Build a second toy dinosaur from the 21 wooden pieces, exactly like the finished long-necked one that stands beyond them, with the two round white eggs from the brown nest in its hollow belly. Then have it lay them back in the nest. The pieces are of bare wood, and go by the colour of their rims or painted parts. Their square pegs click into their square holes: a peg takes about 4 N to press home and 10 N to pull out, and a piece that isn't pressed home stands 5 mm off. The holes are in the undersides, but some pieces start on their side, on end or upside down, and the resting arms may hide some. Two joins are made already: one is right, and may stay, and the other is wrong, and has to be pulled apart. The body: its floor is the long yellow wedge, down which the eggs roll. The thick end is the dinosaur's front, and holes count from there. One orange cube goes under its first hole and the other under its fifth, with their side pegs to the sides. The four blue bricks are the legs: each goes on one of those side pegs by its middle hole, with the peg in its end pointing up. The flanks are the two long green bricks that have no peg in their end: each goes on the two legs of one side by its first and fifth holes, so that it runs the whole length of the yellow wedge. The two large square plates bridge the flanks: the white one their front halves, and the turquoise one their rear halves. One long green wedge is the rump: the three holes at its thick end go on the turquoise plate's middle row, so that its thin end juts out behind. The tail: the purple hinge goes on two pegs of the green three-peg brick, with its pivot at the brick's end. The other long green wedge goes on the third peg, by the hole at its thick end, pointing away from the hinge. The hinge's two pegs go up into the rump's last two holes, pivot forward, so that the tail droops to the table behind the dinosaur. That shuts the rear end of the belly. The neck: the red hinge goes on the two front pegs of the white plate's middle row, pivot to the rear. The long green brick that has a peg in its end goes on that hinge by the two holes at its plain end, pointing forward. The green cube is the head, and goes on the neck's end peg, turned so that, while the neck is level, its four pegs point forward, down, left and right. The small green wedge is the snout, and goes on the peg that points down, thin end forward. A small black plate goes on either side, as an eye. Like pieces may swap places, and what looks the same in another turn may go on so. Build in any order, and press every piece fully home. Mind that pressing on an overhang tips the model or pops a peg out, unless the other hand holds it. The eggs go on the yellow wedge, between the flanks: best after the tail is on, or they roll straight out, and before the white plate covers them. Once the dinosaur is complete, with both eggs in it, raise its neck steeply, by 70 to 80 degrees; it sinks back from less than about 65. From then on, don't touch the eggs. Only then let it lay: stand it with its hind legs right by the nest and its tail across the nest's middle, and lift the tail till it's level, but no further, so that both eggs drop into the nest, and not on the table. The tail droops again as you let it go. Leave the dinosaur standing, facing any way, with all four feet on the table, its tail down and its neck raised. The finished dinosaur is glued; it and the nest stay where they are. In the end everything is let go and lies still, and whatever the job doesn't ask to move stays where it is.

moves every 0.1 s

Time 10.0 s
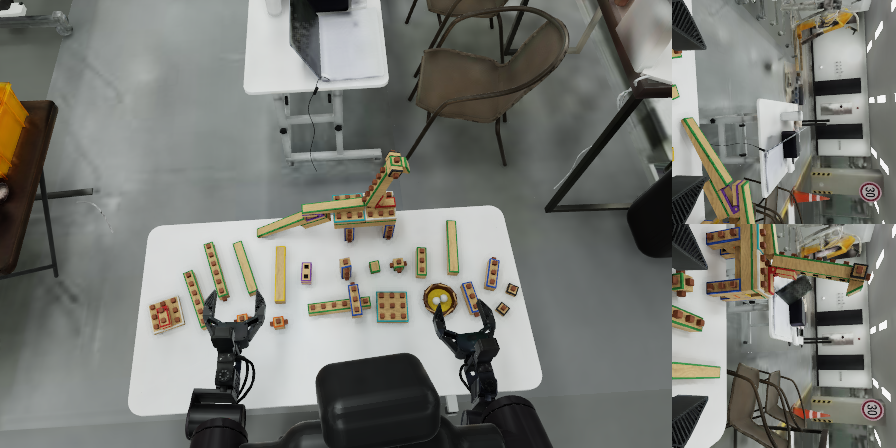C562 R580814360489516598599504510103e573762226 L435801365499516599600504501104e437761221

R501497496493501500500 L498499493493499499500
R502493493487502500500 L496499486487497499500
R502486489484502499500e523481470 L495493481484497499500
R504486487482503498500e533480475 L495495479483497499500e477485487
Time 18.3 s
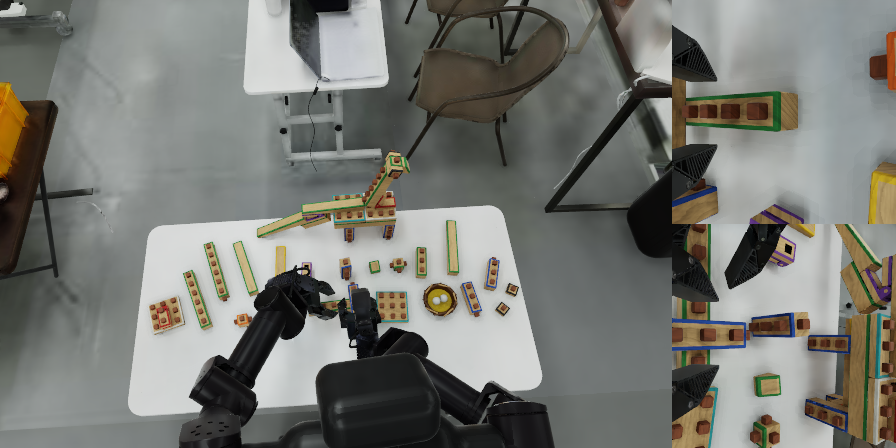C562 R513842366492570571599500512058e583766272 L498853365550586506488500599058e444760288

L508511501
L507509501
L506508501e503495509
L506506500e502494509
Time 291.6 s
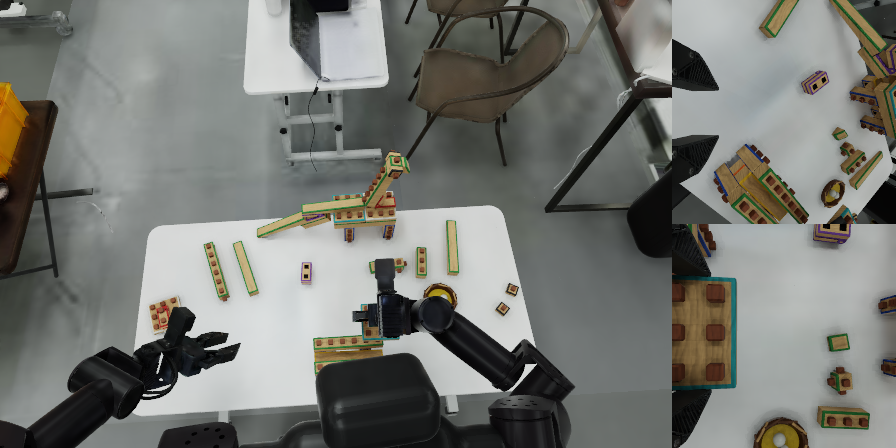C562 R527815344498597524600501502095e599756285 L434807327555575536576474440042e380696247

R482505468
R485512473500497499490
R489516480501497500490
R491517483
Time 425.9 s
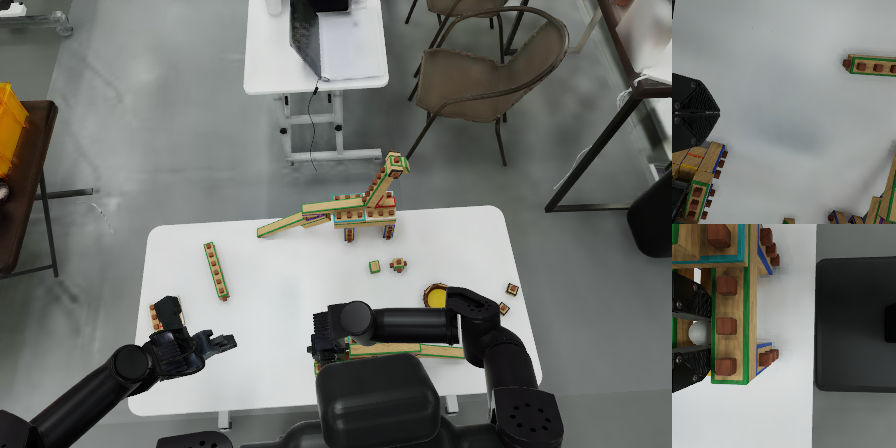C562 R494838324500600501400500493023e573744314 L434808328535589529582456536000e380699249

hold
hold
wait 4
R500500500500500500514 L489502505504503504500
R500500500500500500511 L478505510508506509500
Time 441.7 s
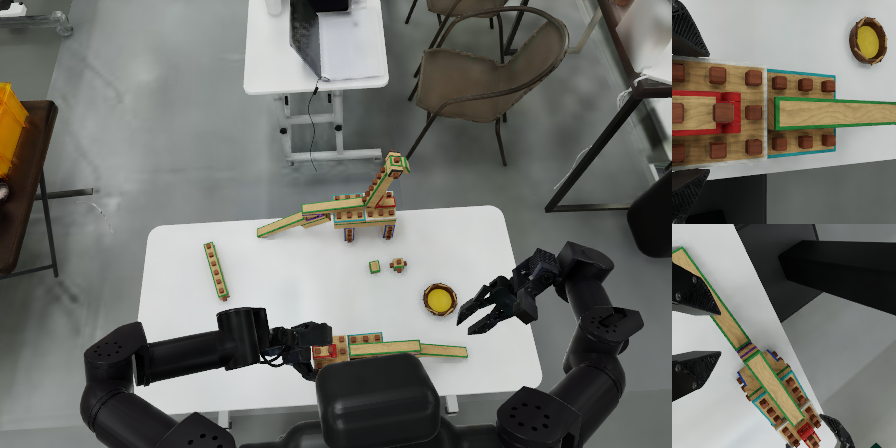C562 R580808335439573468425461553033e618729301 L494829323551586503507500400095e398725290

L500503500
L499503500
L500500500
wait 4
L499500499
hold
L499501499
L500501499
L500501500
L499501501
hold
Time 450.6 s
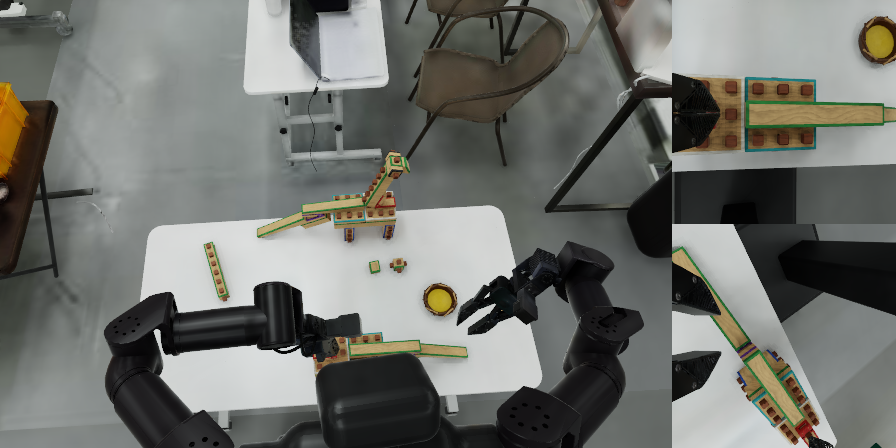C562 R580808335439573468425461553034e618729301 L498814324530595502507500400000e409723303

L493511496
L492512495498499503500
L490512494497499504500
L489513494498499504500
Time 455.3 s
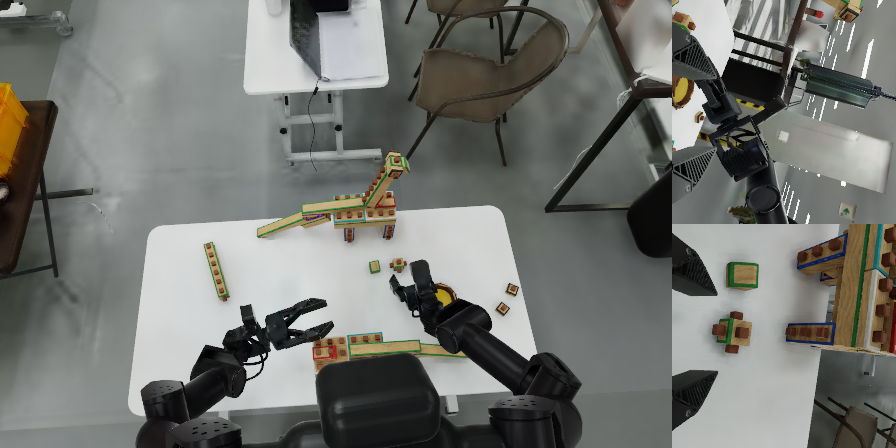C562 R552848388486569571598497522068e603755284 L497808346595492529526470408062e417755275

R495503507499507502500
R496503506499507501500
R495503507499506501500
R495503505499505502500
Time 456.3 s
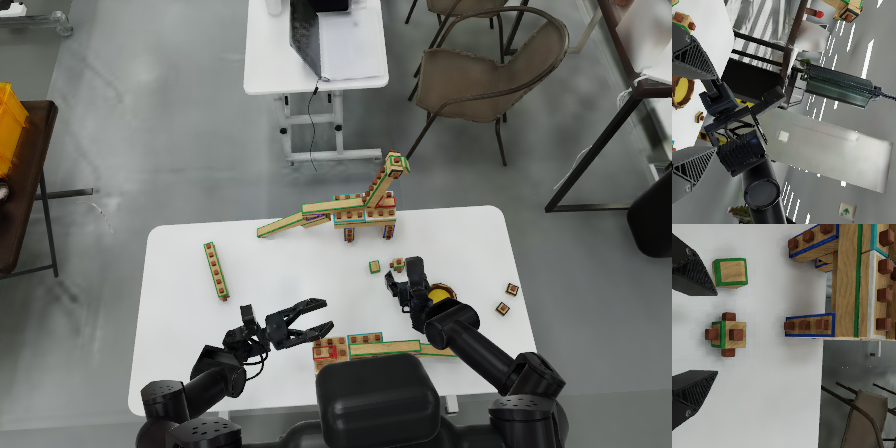C562 R550850390492570571599500512068e597758285 L497808346595492529526470408062e417755275

R499515516500501500500
R498515517
R496512514499501501500
R497509510
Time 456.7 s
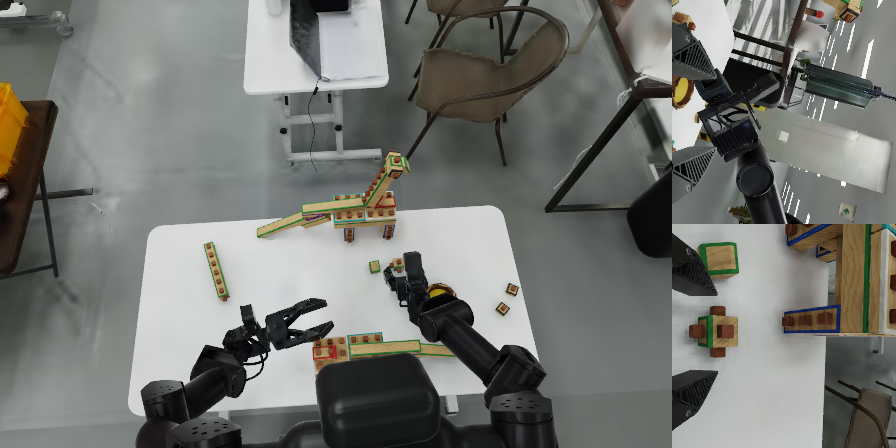C562 R550856396493571570599500510068e588758290 L497808346595492529526470408062e417755275

R497506508
R498506507
R498506506
R498505505
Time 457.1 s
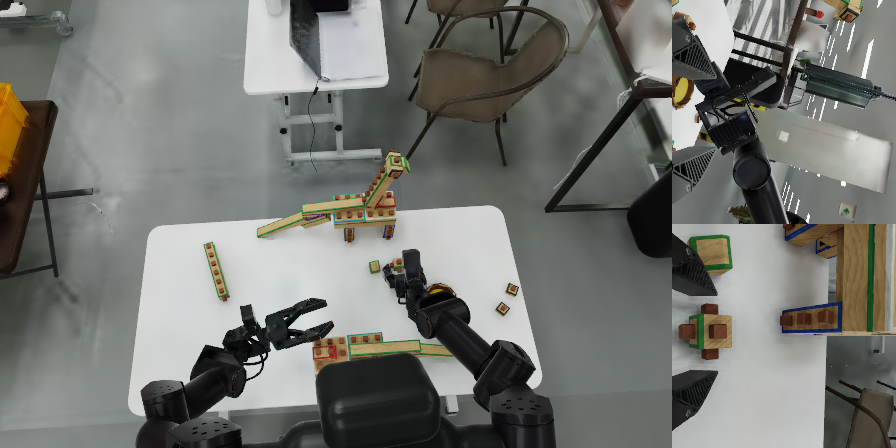C562 R549858399493571570600500510068e583758293 L497808346595492529526470408062e417755275

R498505505
R498505505
R497504504
R498502502500499500460
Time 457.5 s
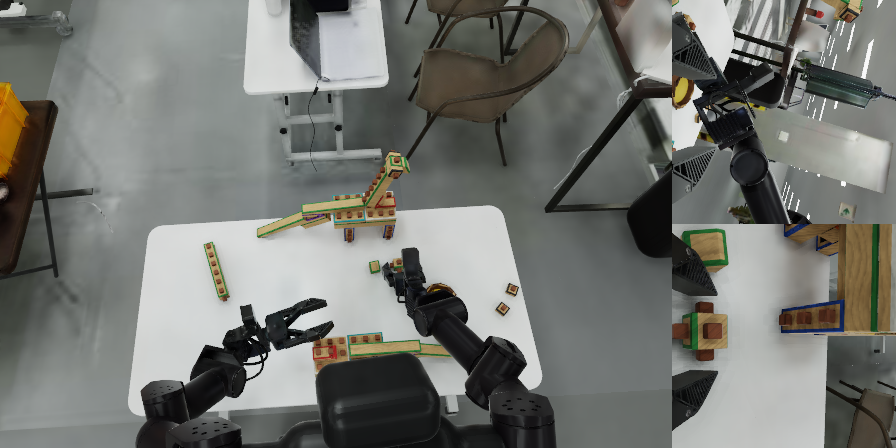C562 R549860401493571570600500510068e579758295 L497808346595492529526470408062e417755275

R498500501500499500460
R499500500500500500460
R499500500500500500460
R499501499500500500460
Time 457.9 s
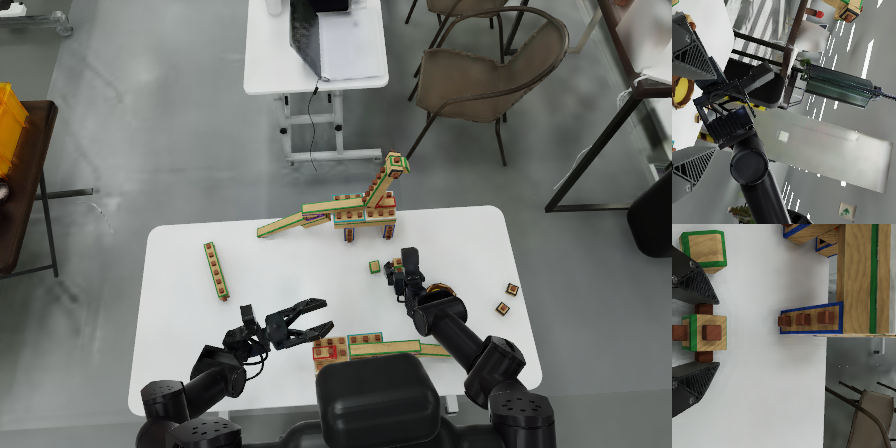C562 R549860401493571570600500510053e579758295 L497808346595492529526470408062e417755275

R499501499500500500460
hold
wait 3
R497486496499500503490 L500500500500501500507
R494471493498500505490 L500501500500501500507
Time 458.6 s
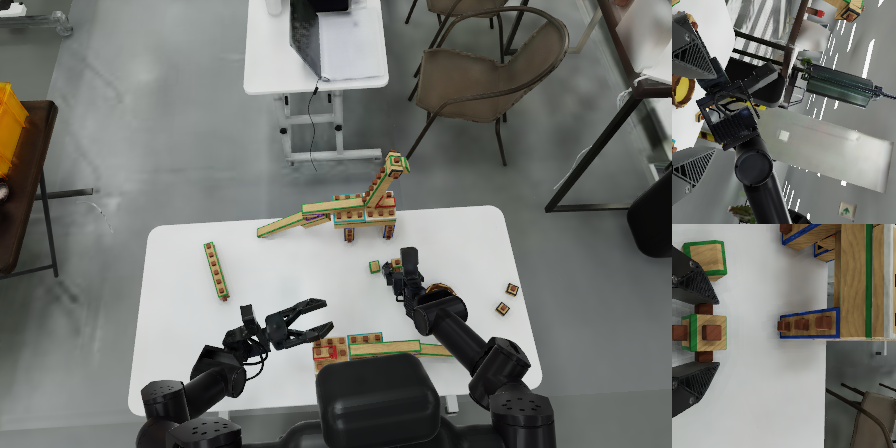C562 R547857400491572569599503510053e582758294 L497808346595492529525470408065e417755275

R498470495499500505490 L500500500500500500505
R493476489498500510490
R486479480495501515490
R491486485496501511490
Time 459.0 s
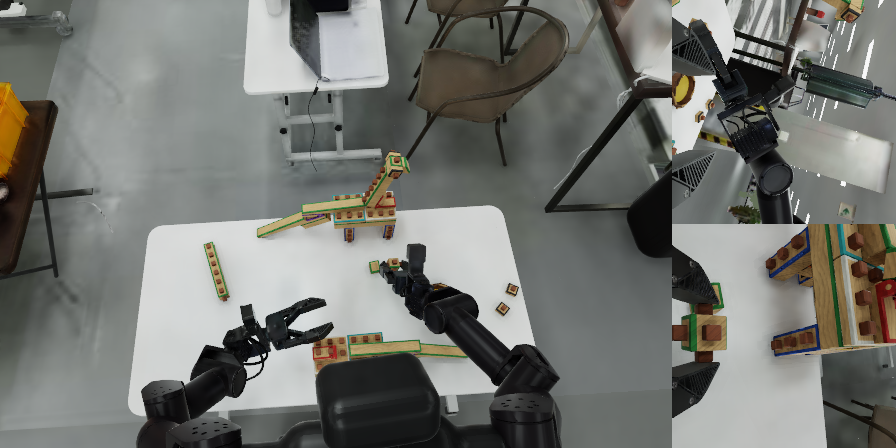C562 R543847395481573566598518508053e594757288 L497808346595492529526470408068e417755275

R490487485496501511490
R484484479495501516490
R481480477494501519490
R483481475493501518490
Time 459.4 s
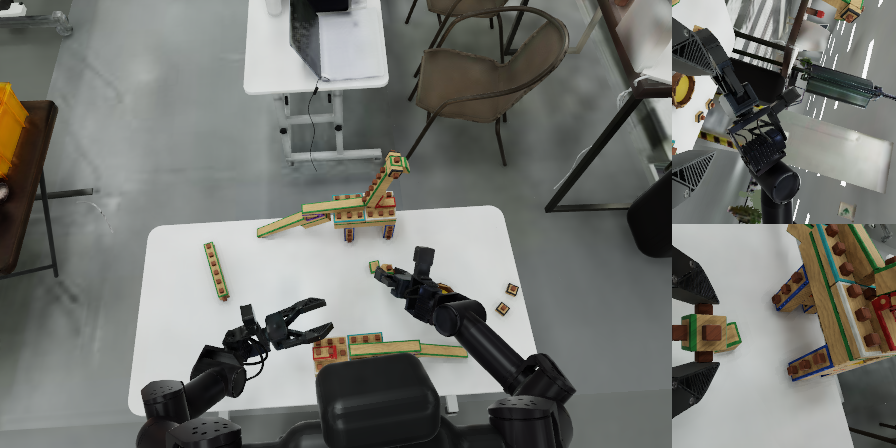C562 R536841388468572561593537505054e599757284 L497808346595492529526470408068e417755275

R483480477494501518490
R482480476494501519490
R483481475494501518490
R482481476494501518490e505503479
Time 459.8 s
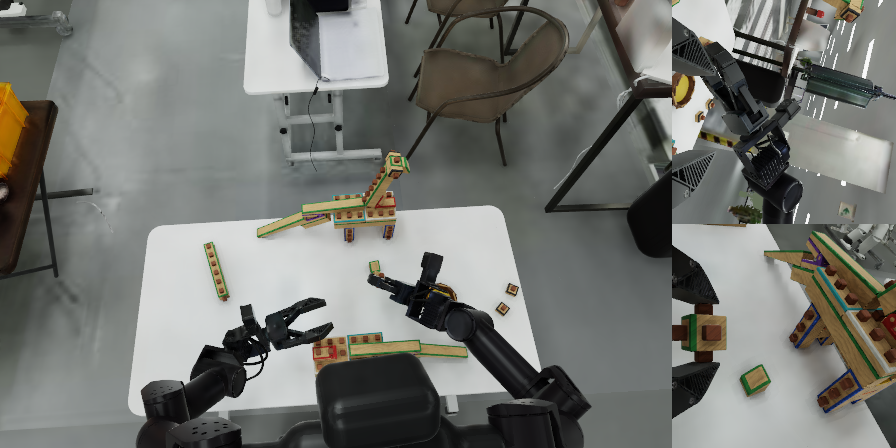C562 R528831378448566555577563498054e605756276 L497808346595492529526470408068e417755275

R482481476494501518490e503504479
R481480476494502519490
R480480475494502519490
R482481475493501519490
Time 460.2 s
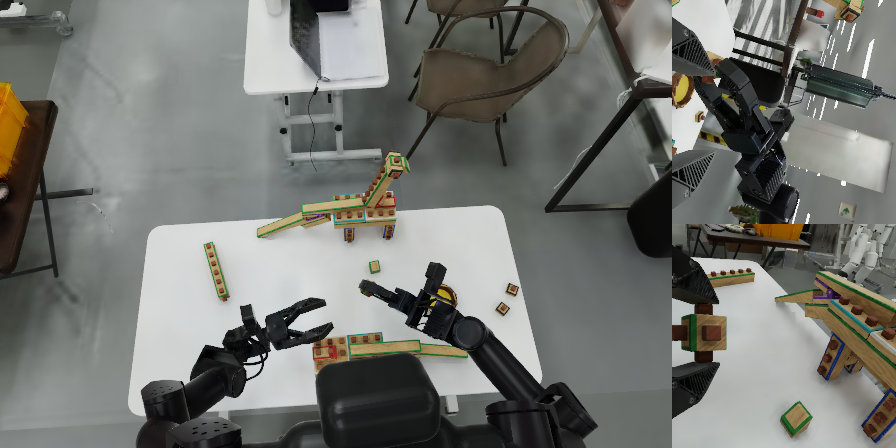C562 R520824369434556551560579491054e606758269 L497808346595492529526470408068e417755275

R482481475493501518490
R482480477494501518490
R489488485497501511490
R491491487497501509490
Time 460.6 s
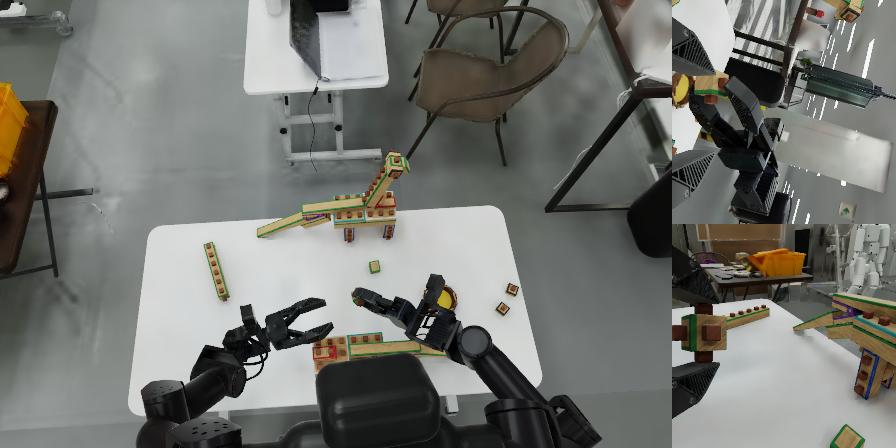C562 R514817361424544547541589483054e606758264 L497808346595492529526470408068e417755275

R488486487496501512490
R487486485496500512490
R493492491498500507490
R494493493499500506490
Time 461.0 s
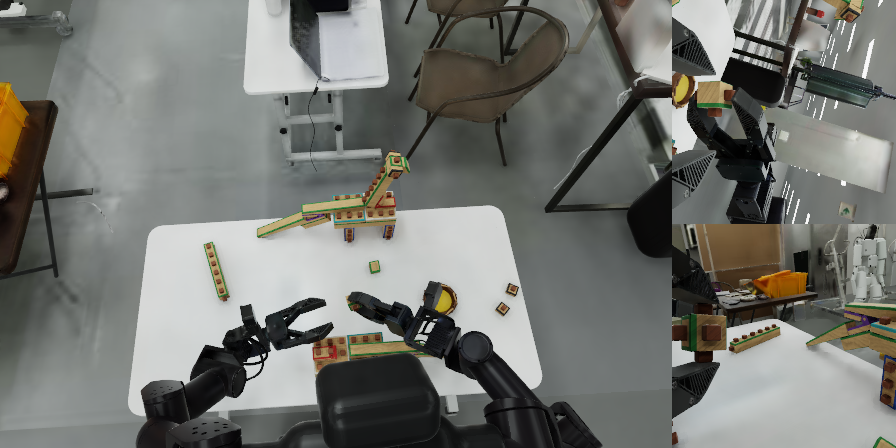C562 R510813356419535546528594478054e606758261 L497808346595492529526470408068e417755275

R494492493498501506490
R494493492498501506490
R495493494498500505490
R496494496499500504490
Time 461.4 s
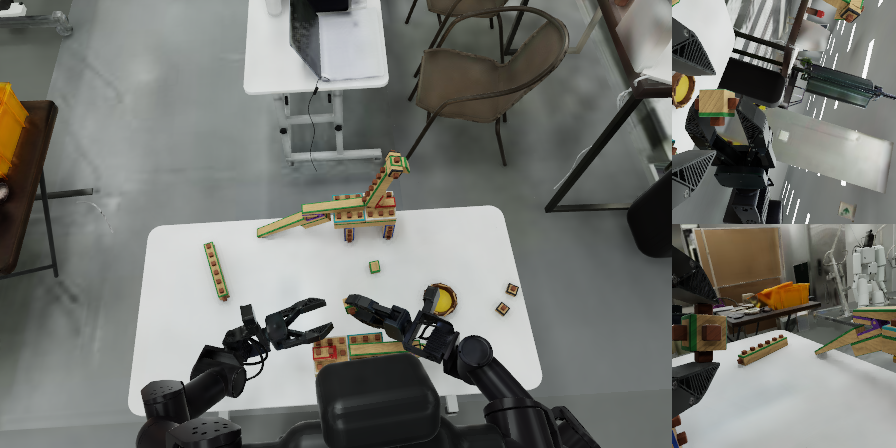C562 R507810353416531546521595475054e605759259 L497808346595492529526470408068e417755275

R496494496499500504490
R496494495499501505490
R496494495499501505490
R497496497
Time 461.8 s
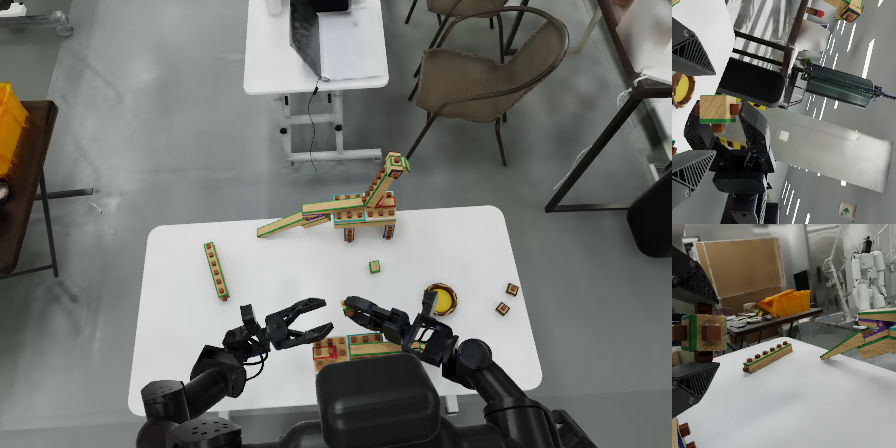C562 R506809351415527546516595474054e605759257 L497808346595492529526470408068e417755275

R499497500
R500497501
R500497501
R500497501
R500498501
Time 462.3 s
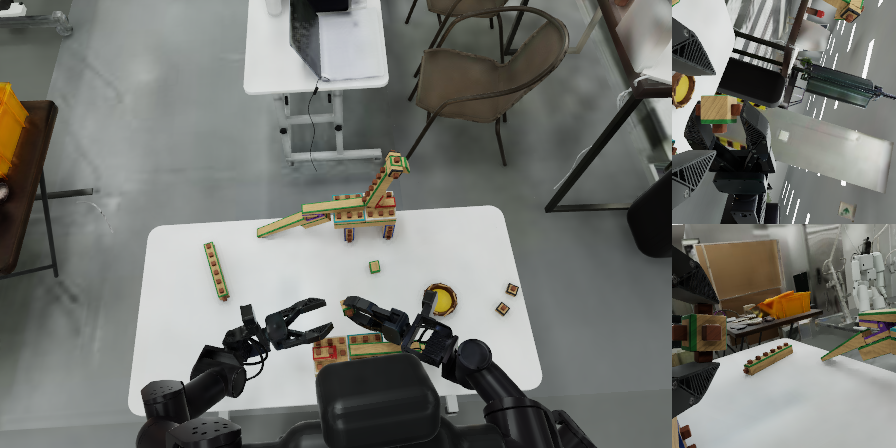C562 R506809351415527546515595473054e605759257 L497808346595492529526470408068e418755275

hold
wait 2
L510500502
L519500504500501500500
L522499504
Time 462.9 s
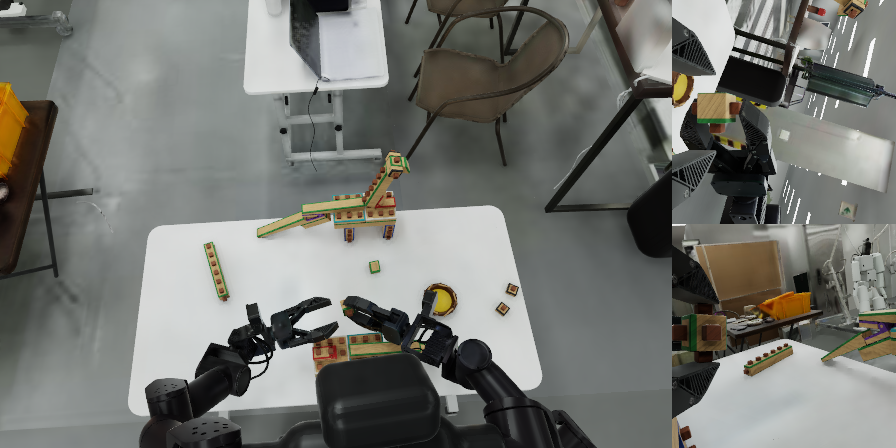C562 R506808351415526546515595473054e605759257 L500808346595492529525470408068e419756276

L516499505
L511500503499501500500
L509500503
L509499503
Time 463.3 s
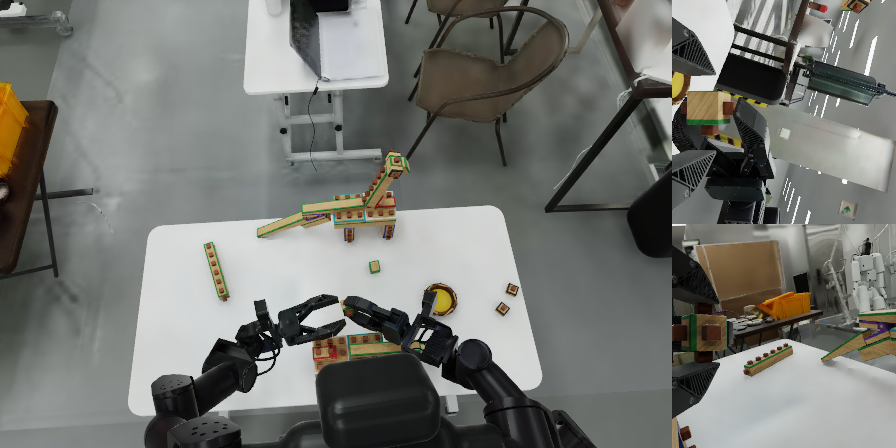C562 R506808351415526546515595473054e605759257 L506808348596492528524469408068e421757277

L509499502
L508499502
L508499502
L508499502
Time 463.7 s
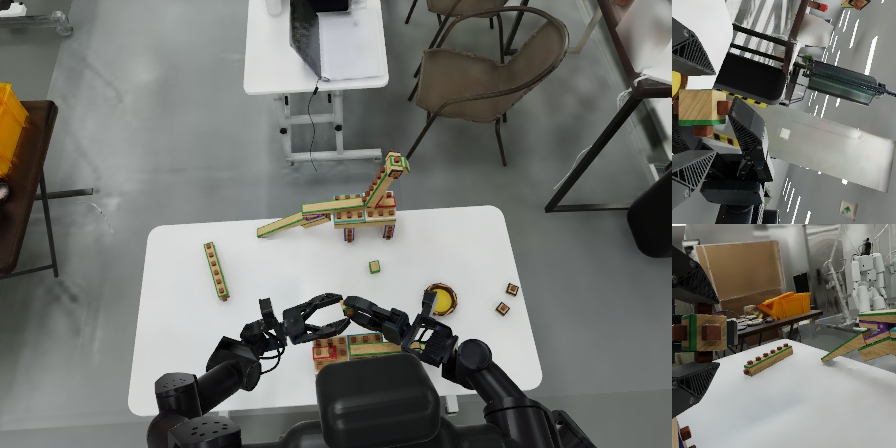C562 R506808351415526546515595473054e605759257 L509808349596492528524469408068e422757278

L505499502500500500460
L502500501500500500460
L501500501500500500460
L501500501500500500460
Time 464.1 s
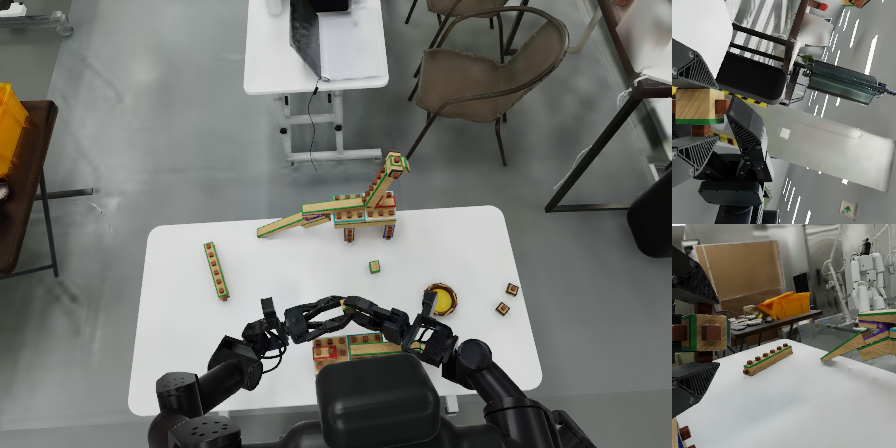C562 R506809351415526546515595473054e605759257 L509807349596492528524470408042e423757278

L500500501500500500460
L500500501500500500460
hold
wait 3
R500499499500499500517
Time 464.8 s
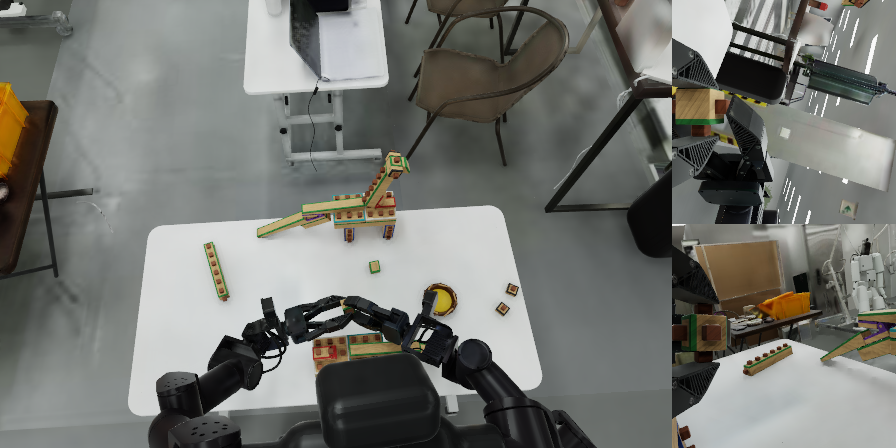C562 R506808351415526546515595473054e605759257 L509807349596492527524470408042e423757279

R500499499500499500517
R500500500500500500515
R501501501500500499507
hold
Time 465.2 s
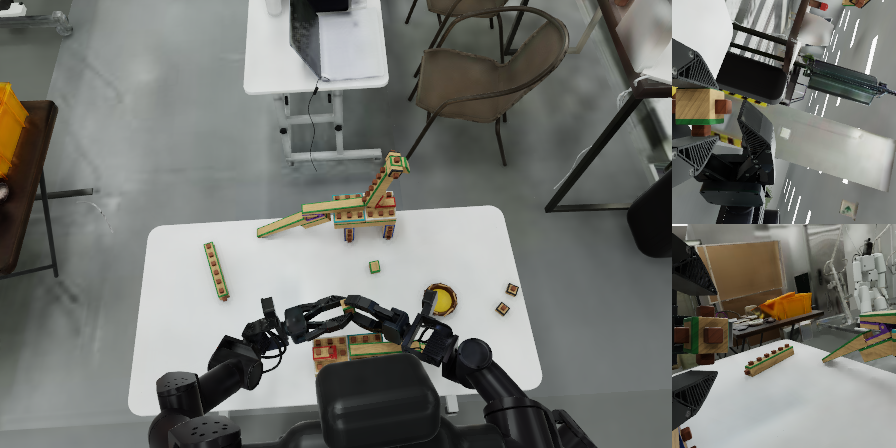C562 R506808351415526546515595474069e605759257 L509808349596492527524470408042e423757279

hold
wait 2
R514499494
R528496488500498498500
R532498488500498497500
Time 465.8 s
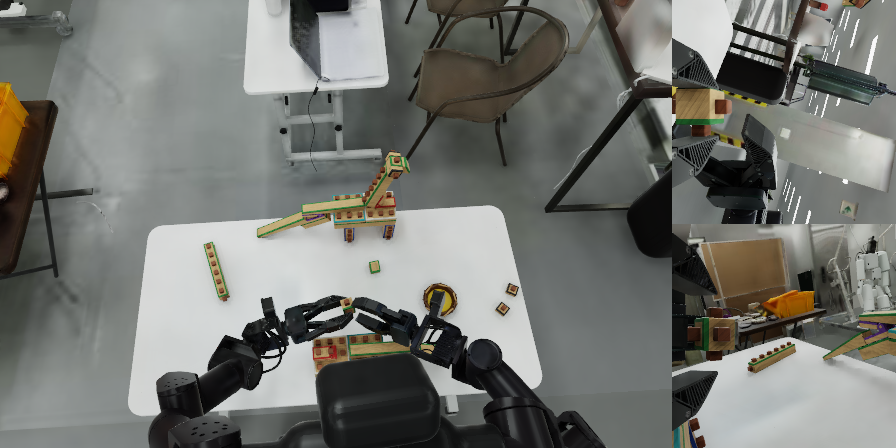C562 R510807349414527544517595474069e609757256 L509808349596492527524469408042e423757279

R533504495502495493489
R534509498502492490489
R534509505502493490491
R534509507503492490500 L488501495
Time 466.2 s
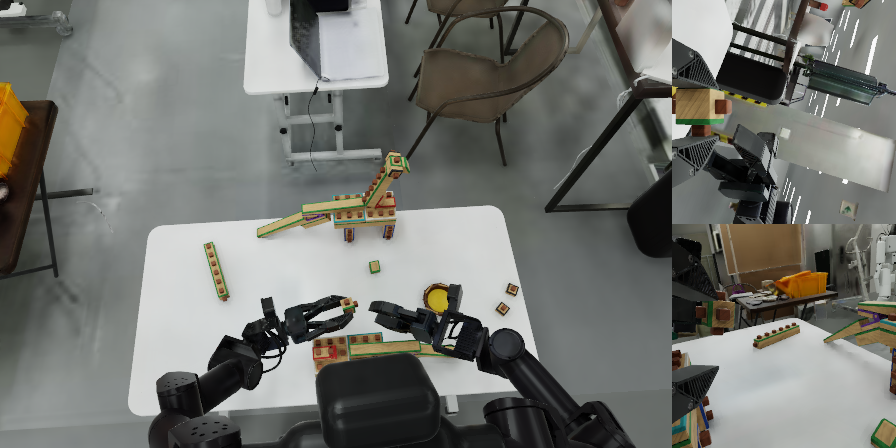C562 R524810347414537535531593479059e618750261 L509807349596492527524470408042e422757278

R535511507503490488500 L475501491500500501490
R529509508503493490500 L474504491
R526507508503494491500 L501500494501500506490
R527510503502492491500 L527495495502501509490
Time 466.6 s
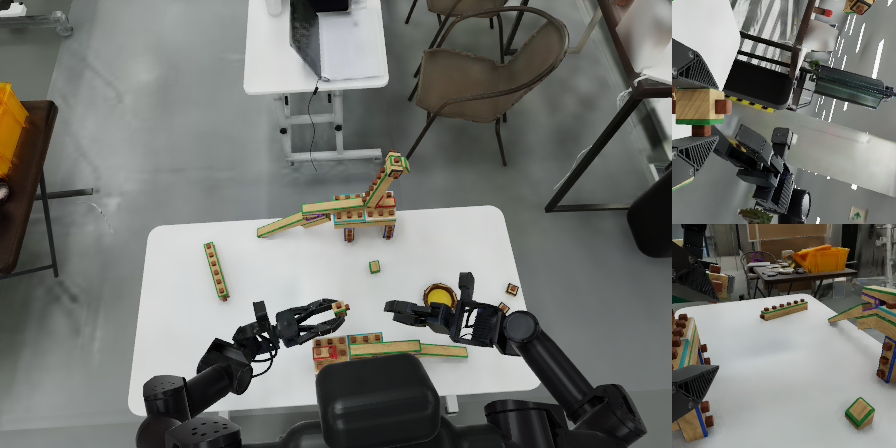C562 R534814349416546528544589486059e622745267 L504808347596496529527471408042e417755276

R529509507502492491500 L533490493503502509490
R529509508503492490500 L532491495503502508490
R529509507503492490500 L534493495503502508490
R528508507502492491500 L535493497503501508490
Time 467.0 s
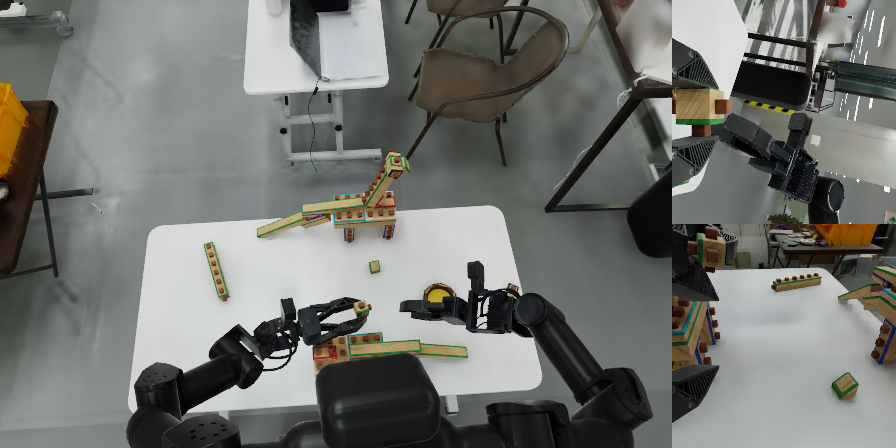C562 R545818350420557519557582495059e624741274 L518805346596508528529478407042e413750280

R528508507502492491500 L534497497502501508490
R529508508503492490500 L535500496502502509490e505500507
R528508507503492490500 L536501496503502508490e509502507
R528507506503492491500 L536500498503501507490
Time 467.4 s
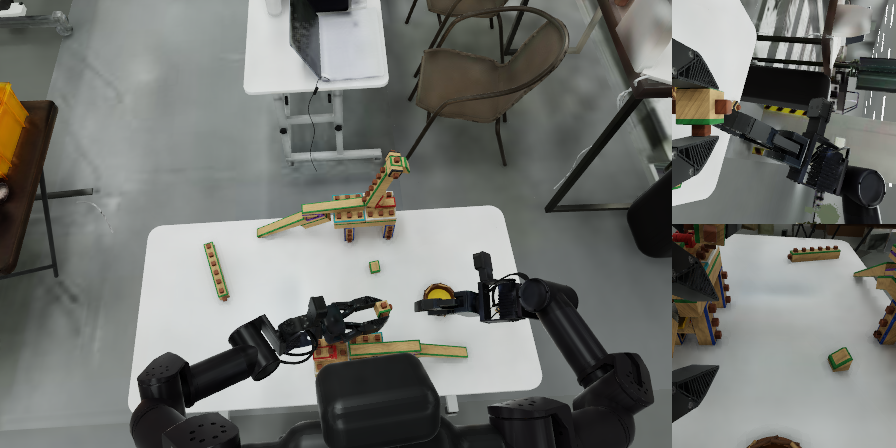C562 R558823352427568511569572507059e624737281 L533806346594521528531485406042e416750284

R528508506503492491500 L536506497502501508490
R528508506502492490500 L536505496502502508490
R527508506502492490500 L536507496502502508490
R528508507503492491500 L537509496503501508490
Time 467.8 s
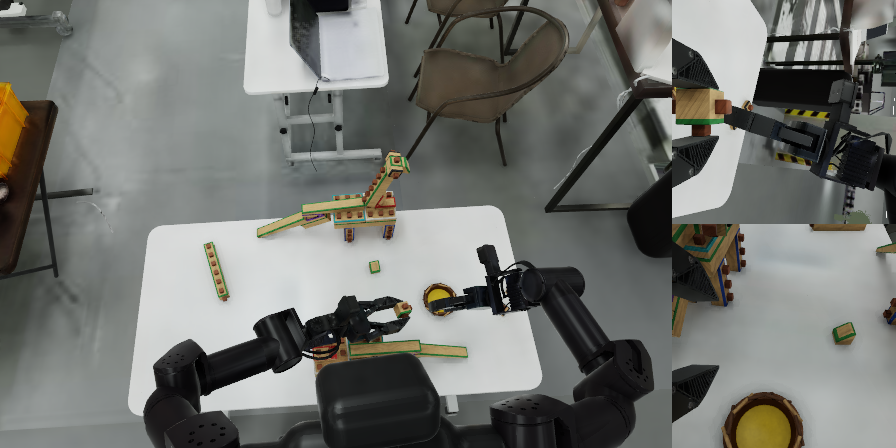C562 R569827354437577505577562519059e624734286 L547810346591532528532491406042e423750290

R527508506502492491500 L536510495503501507490e525508508
R528508505502492490500 L535511495502502507490
R528508506502491490500 L534513498502501508490
R527508505502492491500 L533511498502501508490
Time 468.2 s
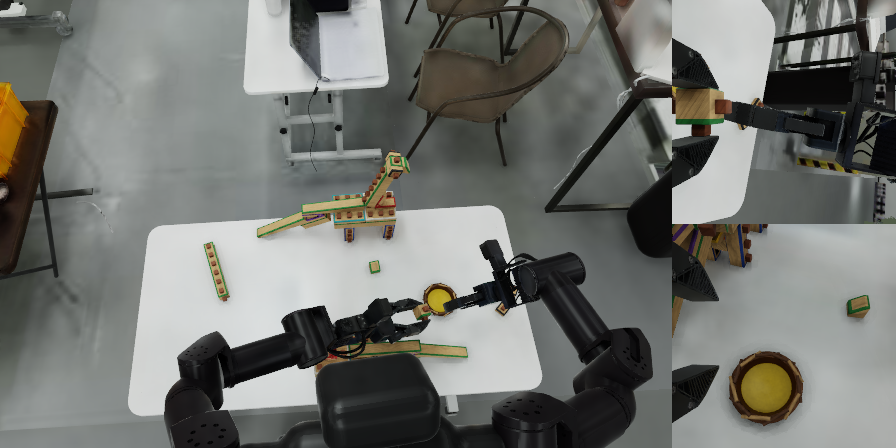C562 R580830355447585501581551529059e624732290 L558814346587540528532497405042e432753293

R528509506503491490500 L521505497501501504490
R532511506503490489500 L507501498
R525508505502492492500 L499504500
R525508505502492492500 L499503499
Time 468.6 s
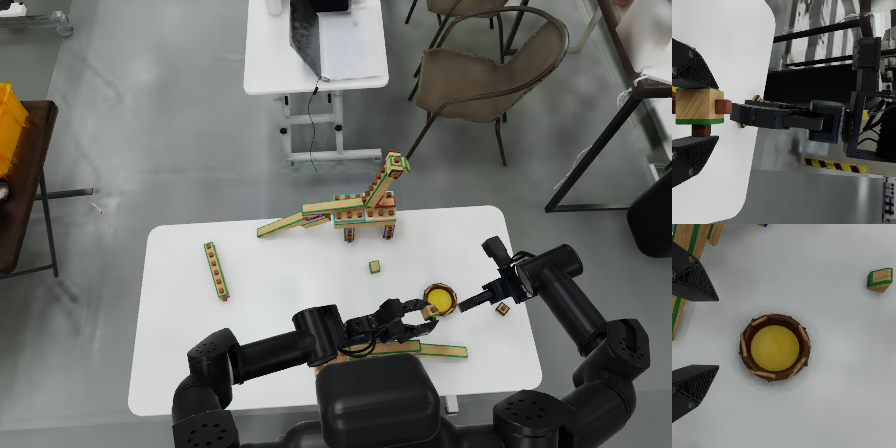C562 R593835358460592498583537543059e623730293 L564815346586542528531499405043e436753295

R530511505503490489500 L499502498
R524509504502493491500 L500502498
R523508504502492492500 L499502498
R529511505502490490500 L499502498
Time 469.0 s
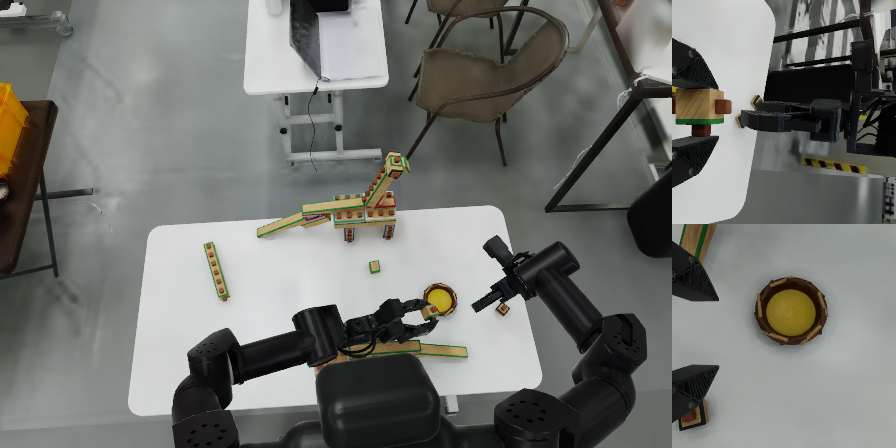C562 R605839360474597497581523554059e623729295 L564815346586542528531499405043e436753295

R524509503501492492500e496504502 L499502498
R522509503502493492500e496505501 L499503498
R523510503502492491500 L499503498
R524511500501492491500 L499502499
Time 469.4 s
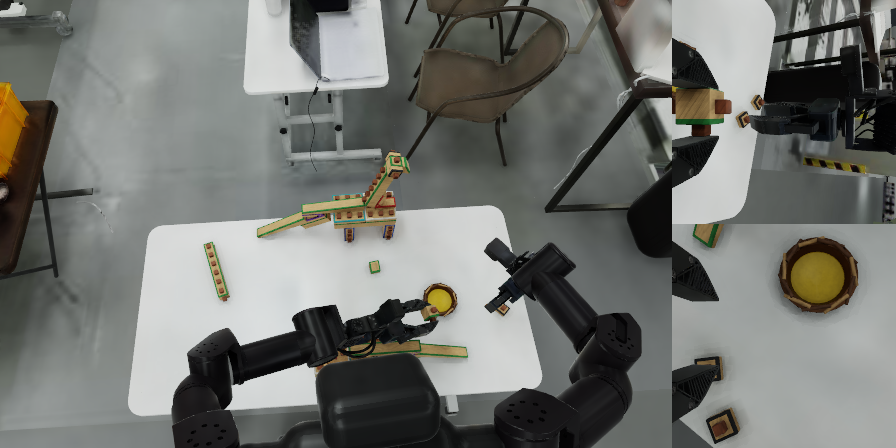C562 R615842362488599498576511564059e622730296 L564815346586543528531499405043e436753295

R512506501501496496500
R510504502501497497500
R512505502501496496500
R512505501500496496500
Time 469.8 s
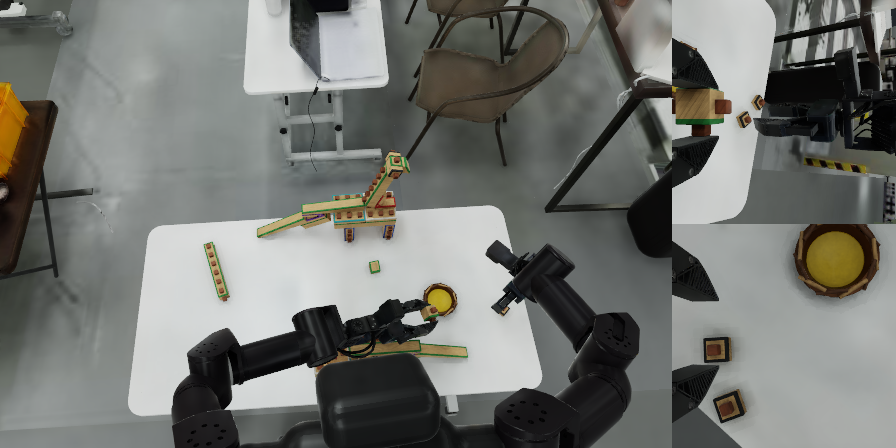C562 R621844362494600499573505568059e621730296 L564816346586543528531499405043e436753295

R508504501500496497500
R507503501501497497500
R506503501501498497500
R506504500500498498500
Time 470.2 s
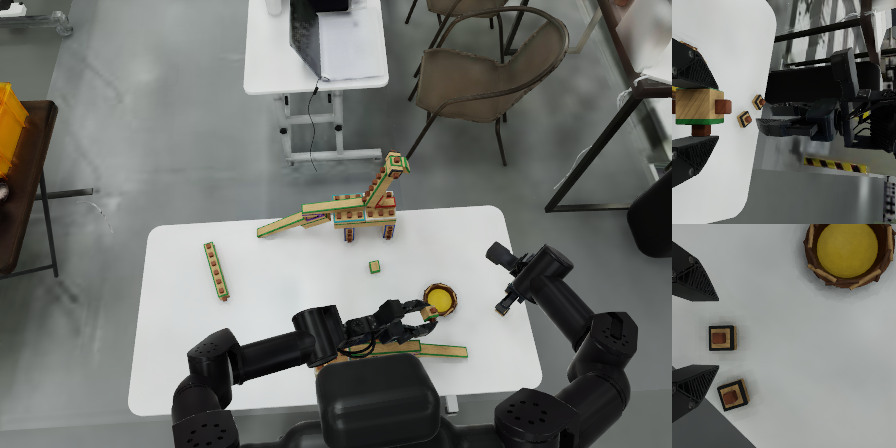C562 R624845363498600500571501571059e621730296 L564816345586543528531499405043e436753295

R507504500500498498500
R506503500500498498500
R502502501
hold
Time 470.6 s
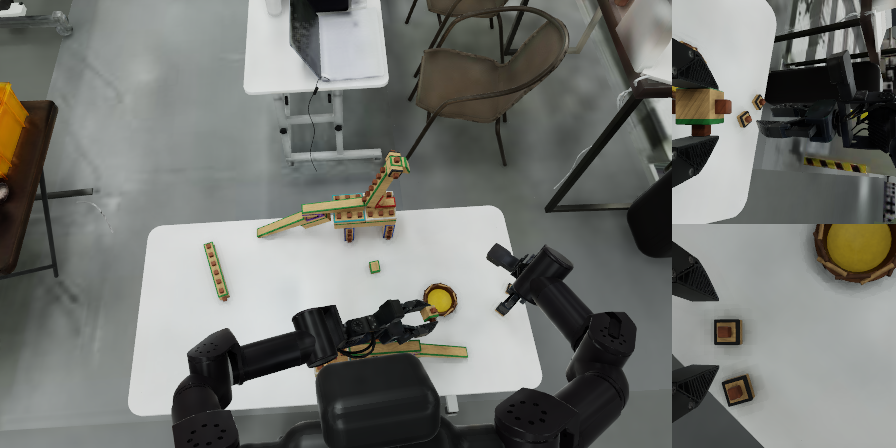C562 R626846363500600500569500572059e620731297 L564816345586543528531499405043e436753295

hold
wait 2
R500512499
R501522498
R500525494
